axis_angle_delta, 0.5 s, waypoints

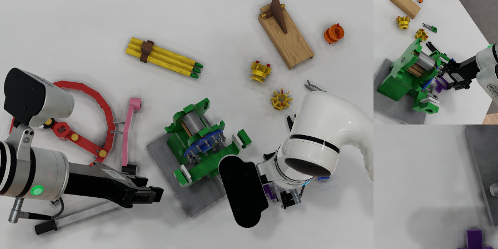R 303 -99 15, 1 -2 -100, 98 22 0, 40. L 287 106 206, -7 -70 -71, -56 -56 61, 28. Camera 165 64 935, 27 -3 -96, -11 -99 0

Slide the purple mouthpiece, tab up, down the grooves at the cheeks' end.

right position: 0.3 0.8 5.6; rotation: 1.00 0.05 0.01 15.6; gripper: 0.0
left position: -0.3 -6.3 -3.3; rotation: -0.26 0.07 0.96 25.8; gripper: 1.4
